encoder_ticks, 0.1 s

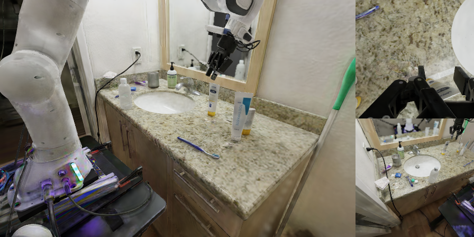R joints -17 30 -3 -76 10 83 6, 579 -152 210, -32 27 -91, 48 87 9, 46. Camera -77 -568 386, 65 61 -45, 68 -73 1
1858,2389,2016,1182,2164,2995,2114,46

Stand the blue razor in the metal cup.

1895,2322,2030,1060,2165,3062,2146,45
